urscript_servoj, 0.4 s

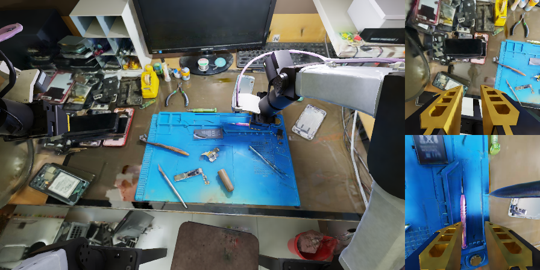R joints 14 120 82 -36 -14 -74, 426 -127 26, 20 30 -93, 98 -5 20, 31. L joints 16 70 69 -65 3 6, 264 340 214, 41 7 -91, 17 -99 0, 25. Camera 61 -6 552, 49 6 -87, 6 -100 -4
servoj([0.2379, 2.0999, 1.4319, -0.6241, -0.2491, -1.2846]) # right
rq_move(170) # right
servoj([0.2849, 1.2171, 1.2023, -1.1300, 0.0455, 0.1039]) # left
rq_move(187) # left

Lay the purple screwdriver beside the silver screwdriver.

servoj([0.2344, 2.1065, 1.4126, -0.6413, -0.2554, -1.2869]) # right
rq_move(168) # right
rq_move(185) # left
